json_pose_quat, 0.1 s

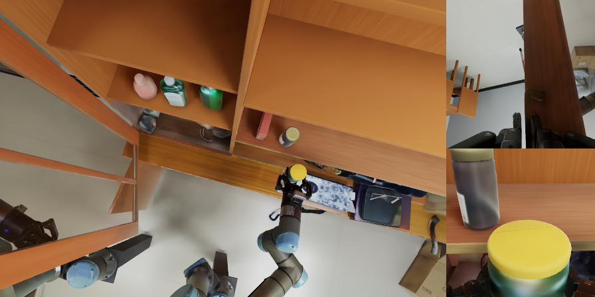R 620 -494 781, 89 -7 -45, -8 -100 0, 69. L 197 212 1062, -42 -74 -53, 87 -50 0, 12. Camera 444 -223 1919, 18 4 -98, 22 -98 0
{"right": {"position": [0.620, -0.494, 0.781], "rotation": [0.020, 0.851, -0.034, 0.524], "gripper": 0.069}, "left": {"position": [0.197, 0.212, 1.062], "rotation": [0.245, 0.757, 0.439, -0.418], "gripper": 0.012}}

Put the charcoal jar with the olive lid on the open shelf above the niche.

{"right": {"position": [0.628, -0.513, 0.842], "rotation": [0.018, 0.854, -0.027, 0.519], "gripper": 0.029}, "left": {"position": [0.197, 0.212, 1.063], "rotation": [0.245, 0.757, 0.439, -0.417]}}
